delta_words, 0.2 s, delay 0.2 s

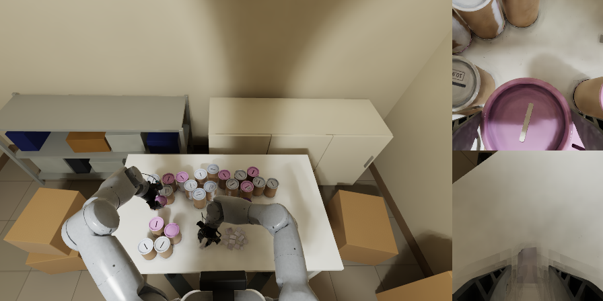R -75 1186 387, -32 88 -34, -74 0 68, 29. L -290 1032 534, 32 94 13, 39 0 -92, 70. Camera 1208, 2 77 64, 100 -3 0

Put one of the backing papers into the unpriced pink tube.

R down 12 near 2 tipaway 0 close 26 L right 0 tipaway 0 close 15
